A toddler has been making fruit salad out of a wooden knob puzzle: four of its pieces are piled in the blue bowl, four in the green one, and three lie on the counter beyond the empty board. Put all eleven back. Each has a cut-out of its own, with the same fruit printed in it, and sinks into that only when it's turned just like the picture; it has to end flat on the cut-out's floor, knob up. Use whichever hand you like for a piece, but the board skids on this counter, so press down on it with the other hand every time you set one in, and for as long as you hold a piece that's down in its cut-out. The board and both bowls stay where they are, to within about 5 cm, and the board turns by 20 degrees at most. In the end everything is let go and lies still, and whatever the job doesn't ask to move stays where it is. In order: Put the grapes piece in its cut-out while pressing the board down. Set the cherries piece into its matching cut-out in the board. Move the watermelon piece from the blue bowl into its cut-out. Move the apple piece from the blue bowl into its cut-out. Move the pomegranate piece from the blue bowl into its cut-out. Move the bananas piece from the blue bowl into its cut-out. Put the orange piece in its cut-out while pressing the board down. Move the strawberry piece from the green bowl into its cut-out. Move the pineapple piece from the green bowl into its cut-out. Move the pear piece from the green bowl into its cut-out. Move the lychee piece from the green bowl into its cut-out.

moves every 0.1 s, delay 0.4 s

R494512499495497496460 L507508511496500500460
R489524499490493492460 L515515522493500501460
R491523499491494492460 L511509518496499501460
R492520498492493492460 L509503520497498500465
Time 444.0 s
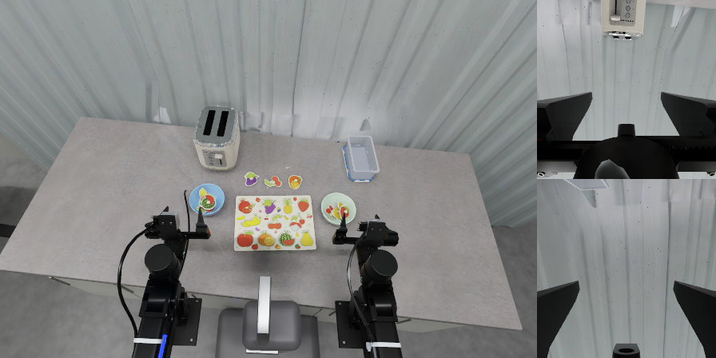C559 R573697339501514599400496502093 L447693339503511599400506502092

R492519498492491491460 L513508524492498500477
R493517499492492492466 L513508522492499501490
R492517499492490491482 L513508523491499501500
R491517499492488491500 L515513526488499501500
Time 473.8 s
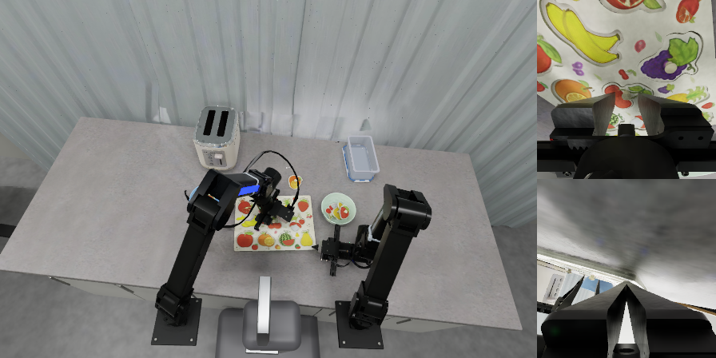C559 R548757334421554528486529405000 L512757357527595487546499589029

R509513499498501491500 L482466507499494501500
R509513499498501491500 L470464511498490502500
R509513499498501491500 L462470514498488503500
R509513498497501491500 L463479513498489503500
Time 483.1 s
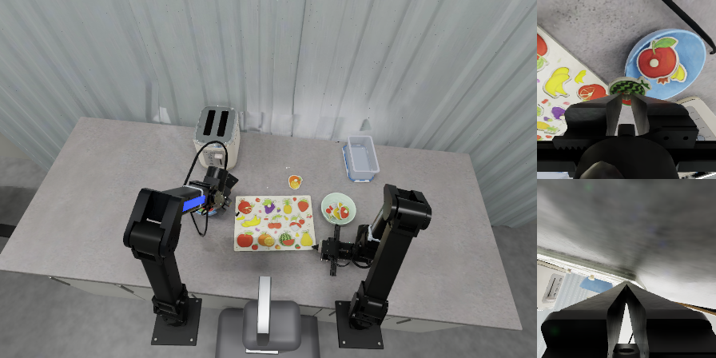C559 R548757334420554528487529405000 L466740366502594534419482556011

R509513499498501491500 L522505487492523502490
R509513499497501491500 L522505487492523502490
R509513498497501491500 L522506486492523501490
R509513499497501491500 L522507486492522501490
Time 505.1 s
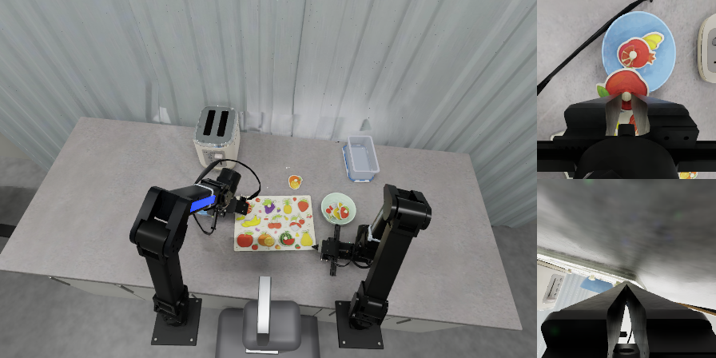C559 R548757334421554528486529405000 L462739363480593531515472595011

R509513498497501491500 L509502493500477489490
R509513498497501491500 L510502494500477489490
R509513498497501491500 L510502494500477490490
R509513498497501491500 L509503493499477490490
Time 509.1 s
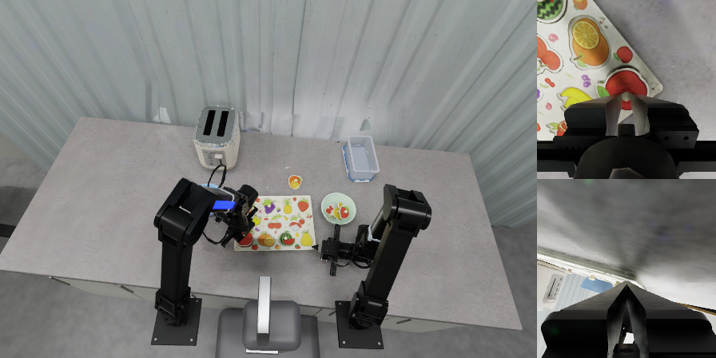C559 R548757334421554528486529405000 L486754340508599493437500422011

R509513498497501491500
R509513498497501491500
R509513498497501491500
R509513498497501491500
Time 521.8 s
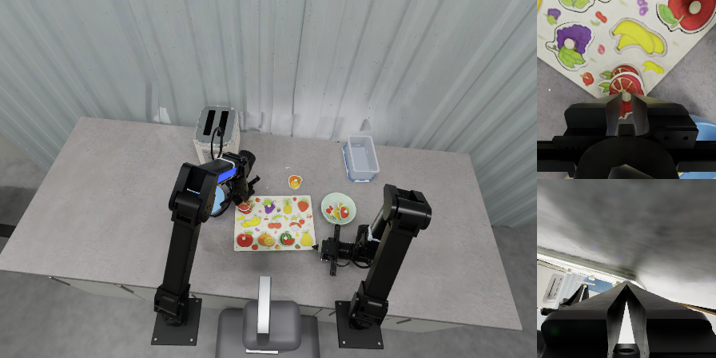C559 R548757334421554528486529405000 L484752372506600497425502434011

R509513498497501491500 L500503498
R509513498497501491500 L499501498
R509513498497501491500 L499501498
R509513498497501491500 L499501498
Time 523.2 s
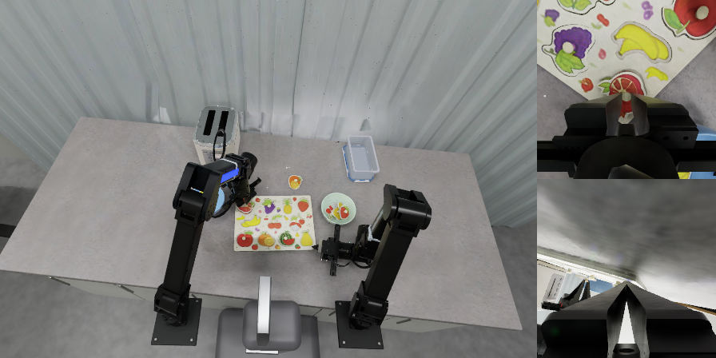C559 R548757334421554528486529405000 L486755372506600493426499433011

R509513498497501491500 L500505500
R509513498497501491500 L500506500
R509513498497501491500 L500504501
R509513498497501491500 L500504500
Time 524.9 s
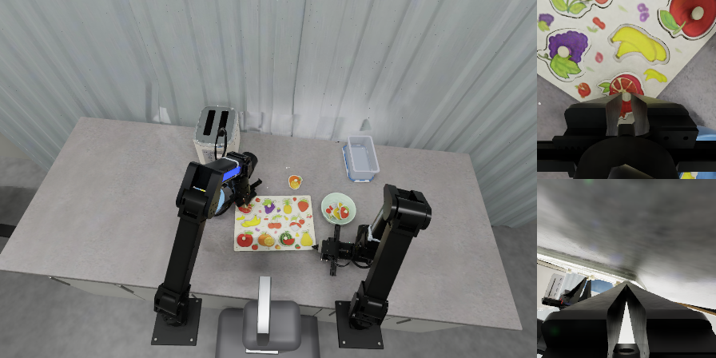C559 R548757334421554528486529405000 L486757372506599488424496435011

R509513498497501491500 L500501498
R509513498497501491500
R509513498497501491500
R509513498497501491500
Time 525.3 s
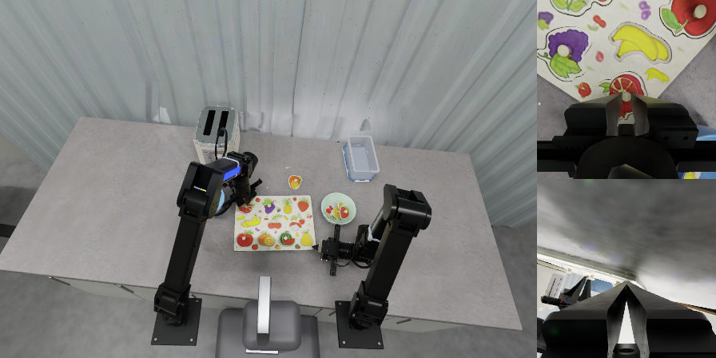C559 R548757334421554528486529405000 L486757372506599487424496435011

R509513498497501491500 L498501499
R509513498497501491500
R509513498497501491500
R509513498497501491500
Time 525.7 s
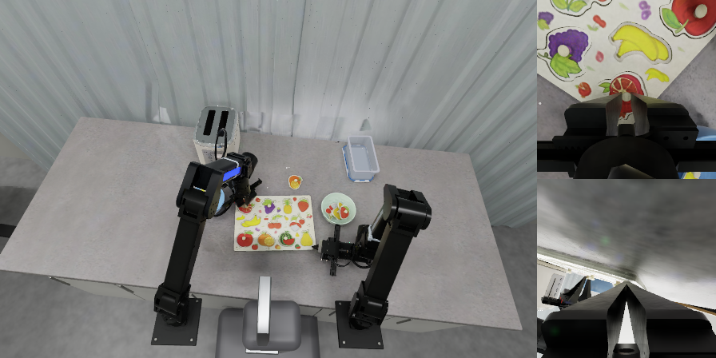C559 R548757334421554528486529405000 L486757372506599488424497435011

R509513498497501491500
R509513498497501491500 L499500500500499501520
R509513498497501491500 L499499500500499501520
R509513498497501491500 L499498500500499501516
R509513498497501491500 L500496500
R509513498497501491500 L500489500
R509513498497501491500 L500483501
R509513498497501491500 L498474498501501500500
R509513498497501491500 L496468496502502500500
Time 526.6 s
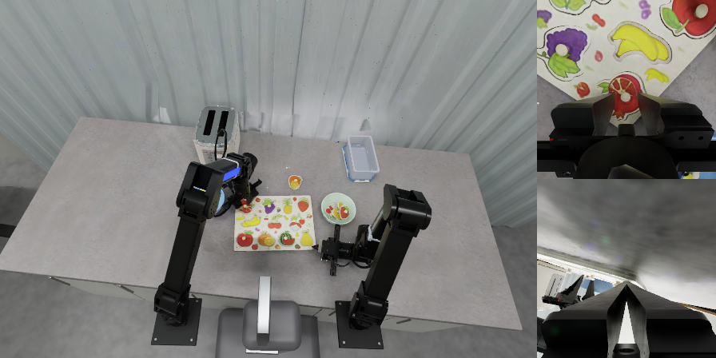C559 R548757334421554528486529405000 L486758372506599488425497434029

R509513498497501491500 L488459493502507501500
R509513498497501491500 L481452492503510501500
R509513498497501491500 L469452496504513501500
R509513498498501491500 L459456501504514501500
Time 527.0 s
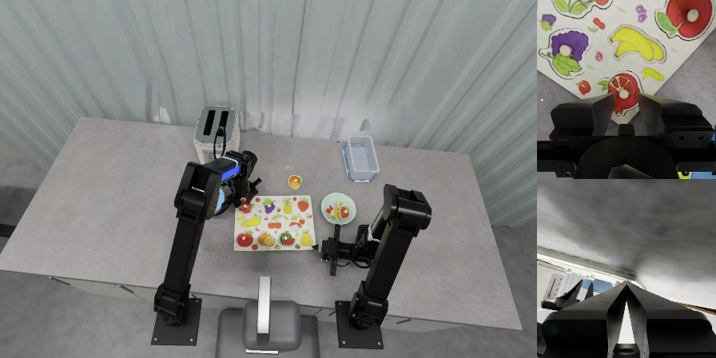C559 R548757334421554528486529405000 L485753371506599489424497435030

R509513498497501491500 L456471506504514501500
R509513498497501491500 L459482508503513501500
R509513498497501491500 L464488510503512501500
R509513498497501490500 L467495513503512501500
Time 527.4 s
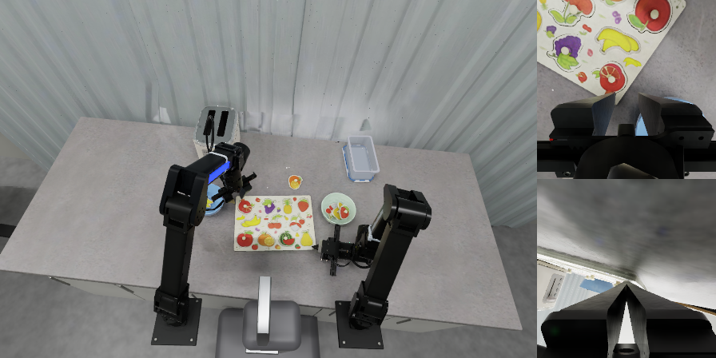C559 R548757334421554528486529405000 L478738369504600492417499444030

R509513498497501491500 L467500516504512501500
R509513498497501491500 L468504517504512500500
R509513498497501491500 L481503512502508500500
R509513498497501491500 L488506511502507500500
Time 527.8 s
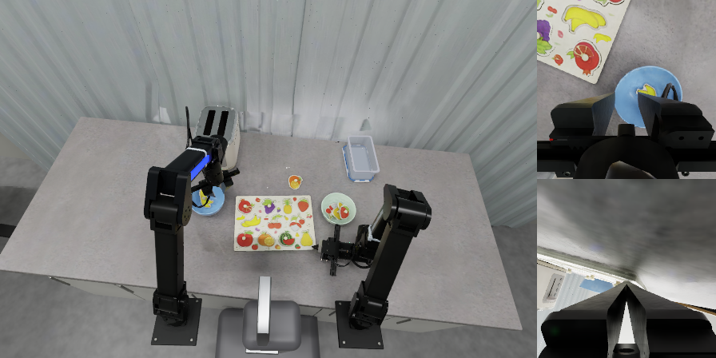C559 R548757334421554528486529405000 L462733372502600494410499455030

R509513498497501491500 L491510512503507500500
R509513498497501491500 L490512512503507500500
R509513498497501491500 L490509511502505500500
R509513498497501491500 L492505509502504500500
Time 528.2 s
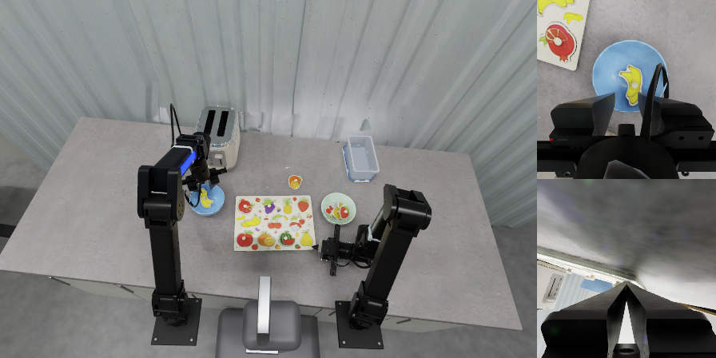C559 R548757334421554528486529405000 L452735376501600497406499465030

R509513498497501491500 L497502507502503500500
R509513498497501491500 L498501506
R509513498497501491500 L500503506
R509513498497501491500 L500504506501502499500
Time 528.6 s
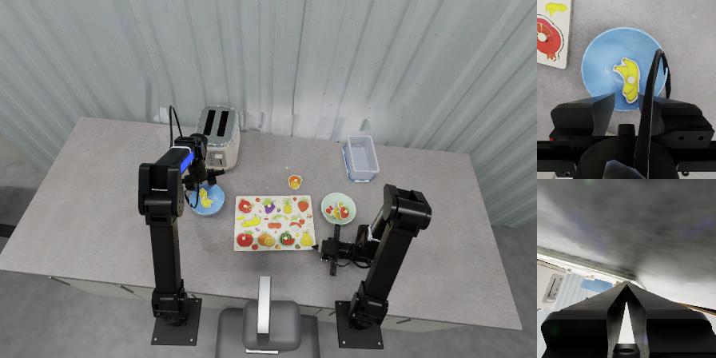C559 R548757334421554528486529405000 L448740379500600498404500471030

R509513498497501491500 L499504506
R509513498497501491500 L499503506502502500500
R509513498497501491500 L500502505
R509513498497501491500 L501500504
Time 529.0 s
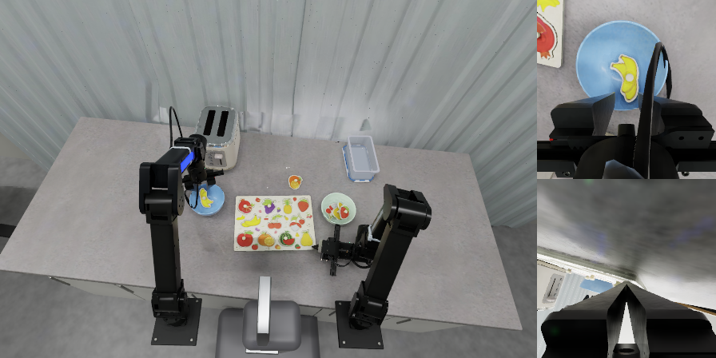C559 R548757334421554528486529405000 L447743381500600498404499473030

R509513498497501491500 L501498503
R509513498497501491500 L501497502
R509513498497501491500 L501497502
R509513498498501491500 L502497503
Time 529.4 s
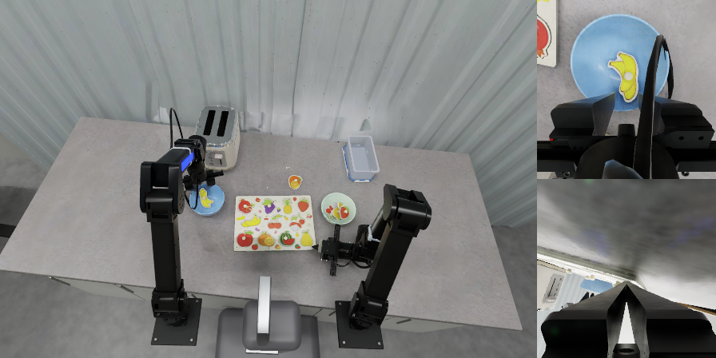C559 R548757334421554528486529405000 L446745382499600499403499474030

R509513498497501491500 L501497502
R509513498497501491500 L501497501
R509513498497501491500
R509513498497501491500
R509513498497501491500
R509513498497501491500
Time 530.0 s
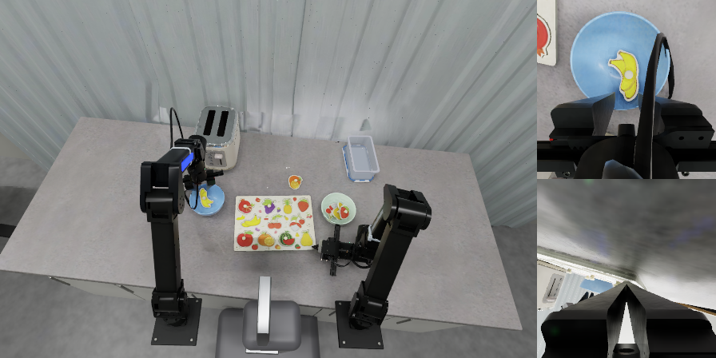C559 R548757334421554528486529405000 L446745382499600500403499475030

R509513498497501491500
R509513498497501491500
R509513498497501491500
R509513498497501491500
R509513498497501491500 L500503495505504500494
R509513498497501491500 L500506489510507500494
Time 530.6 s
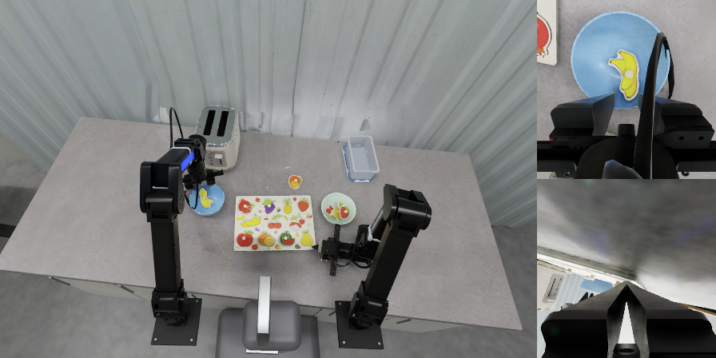C559 R548757334421554528486529405000 L447744382500600500403500475030

R509513498497501491500 L501507491514510501500
R509513498497501491500 L501507497517510502500
R509513498497501491500 L500509501516510502500
R509513498497501491500 L500509504514508502500
R509513498497501491500 L499508506512507502500
R509513498497501491500 L499503506508504502500
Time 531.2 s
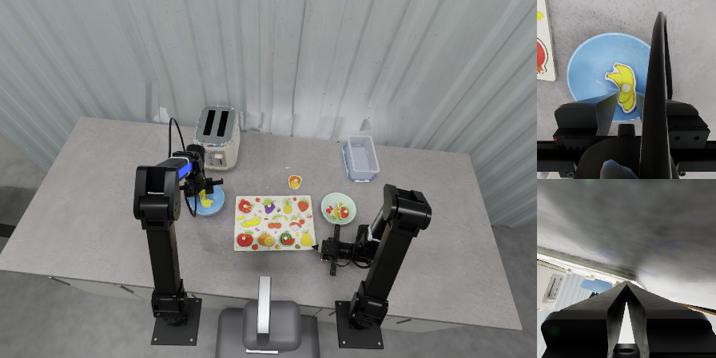C559 R548757334421554528486529405000 L447747376500600510401502483024

R509513498497501491500 L499503507505502502500
R509513498497501491500 L499504507
R509513498497501491500 L499507505
R509513498497501491500 L499510503
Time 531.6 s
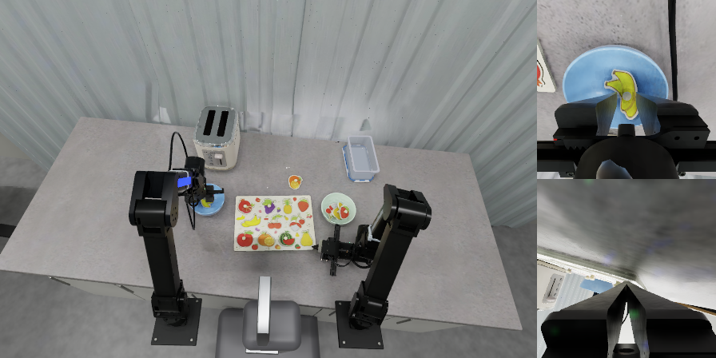C559 R548757334421554528486529405000 L447750375500597524400502493024

R509513498497501491500 L499508503
R509513498497501491500 L499504503
R509513498497501491500 L499502502
R509513498497501491500 L499502502
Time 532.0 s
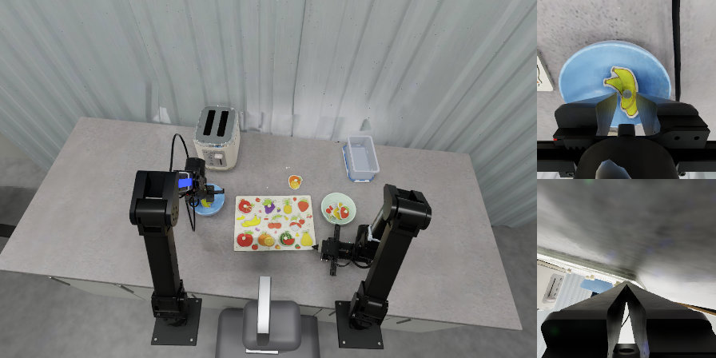C559 R548757334421554528486529405000 L447752377500596527400501494024

R509513498497501491500 L499502501
R509513498497501491500 L499502501
R509513498497501491500 L499502501
R509513498498501491500
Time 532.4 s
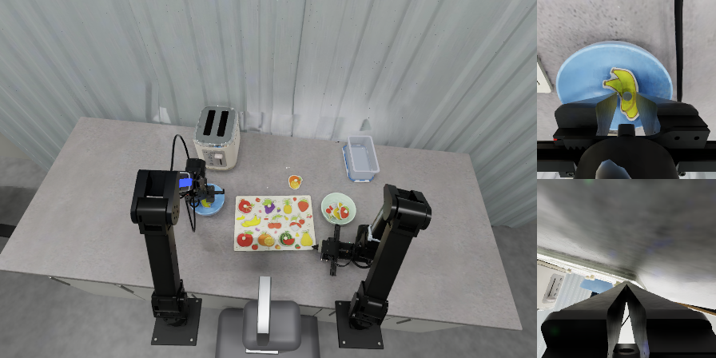C559 R548757334421554528486529405000 L447753377500596527400501494024

R509513498497501491500
R509513498497501491500
R509513498497501491500
R509513498497501491500 L500500500500500500476
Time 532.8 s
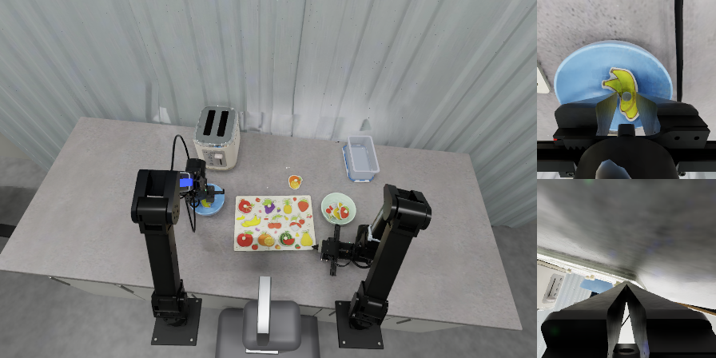C559 R548757334421554528486529405000 L447753378499596527400501494024

R509513498497501491500 L500500500500500500476
R509513498497501491500 L500500500500500500488
R509513498497501491500 L500500500500500500489
R509513498497501491500 L500492497500500500489
R509513498497501491500 L501484493500500500489
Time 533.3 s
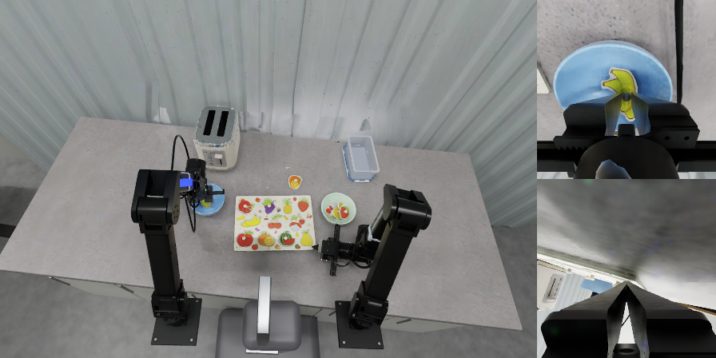C559 R548757334421554528486529405000 L447753378499596527400500494012

R509513498497501491500 L505472487499496498490
R509513498497501491500 L508465483499491496490
R509513498497501491500 L512468482497485493490
R509513498497501491500 L514475483496482492490
R509513498497501491500 L517481484495480491490
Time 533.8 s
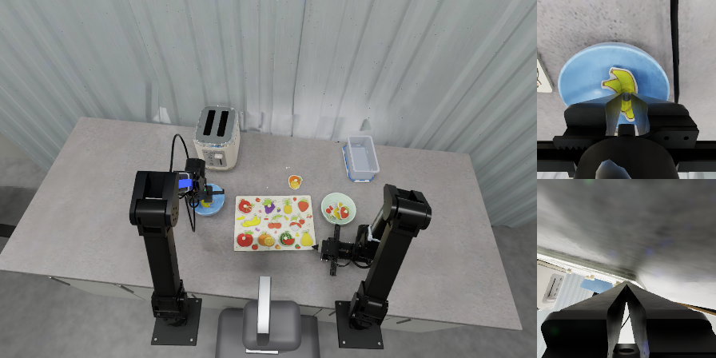C559 R548757334421554528486529405000 L447750376499596527400501494011

R509513498497501491500 L519482485495479491490
R509513498497501491500 L521485487495478491490
R509513498497501491500 L522487487495478491490
R509513498497501491500 L523491488495478491490
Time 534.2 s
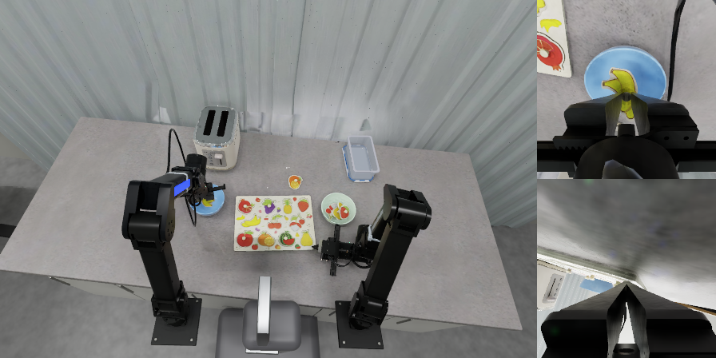C559 R548757334421554528486529405000 L451739371500597525403506477011

R509513498497501491500 L524492489495478492490
R509513498497501491500 L525495489495479492490
R509513498497501491500 L525497490494478492490
R509513498497501491500 L525500491494478493490
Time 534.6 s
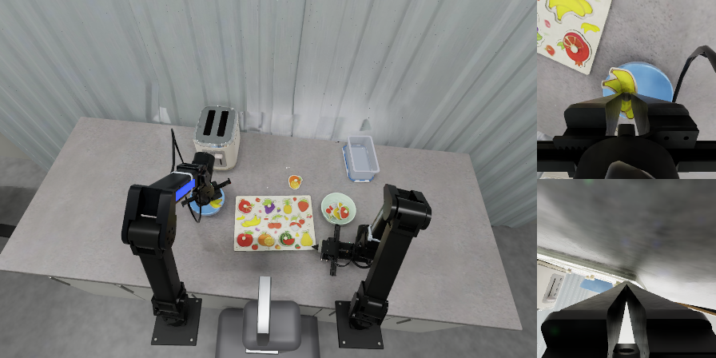C559 R548757334421554528486529405000 L459735367505598520413514453011

R509513498497501491500 L525502491494478494490
R509513498497501491500 L524507490493478494490
R509513498497501491500 L523508491493478494490
R509513498497501491500 L522511492493478494490
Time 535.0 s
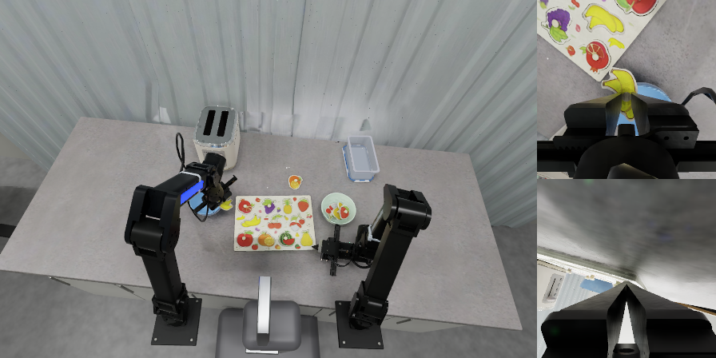C559 R548757334421554528486529405000 L468733364509598516429518432011

R509513498497501491500 L522511493493478494490
R509513498497501491500 L520513494493477495490
R509513498497501491500 L520515494492477495490
R509513498497501491500 L518517494492478495490
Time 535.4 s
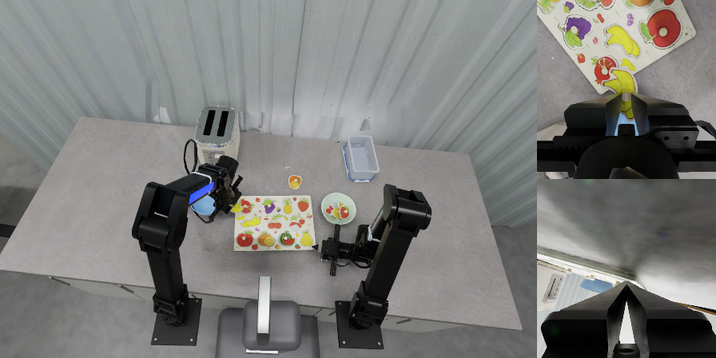C559 R548757334421554528486529405000 L477736361513599511449516415011

R509513498497501491500 L517519494492478495490
R509513498497501491500 L513519495493481497490
R509513498497501491500 L511518495494485498490
R509513498497501491500 L508515495495488498490
